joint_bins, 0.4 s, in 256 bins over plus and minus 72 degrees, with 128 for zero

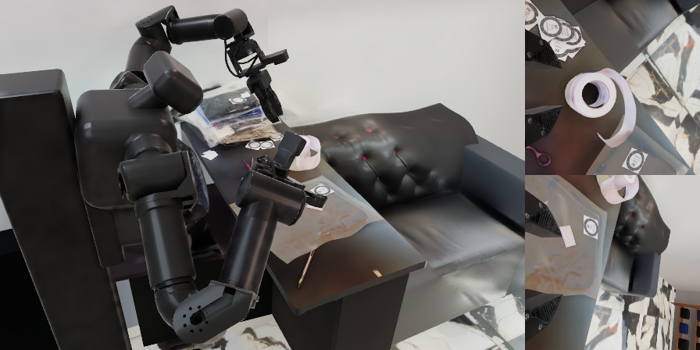R joints -7 -56 -14 -149 -117 63 -50, 390 -155 168, 72 39 -57, 46 -89 -3, 69. L joints 40 106 64 -111 109 73 6, 452 301 173, 40 -23 -89, -57 -82 -4, 45. Camera -24 -1018 844, 26 80 -54, 95 -30 0

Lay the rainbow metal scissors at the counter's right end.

75 159 197 148 111 141 105 149 116 88 137 113 122 138 132 112
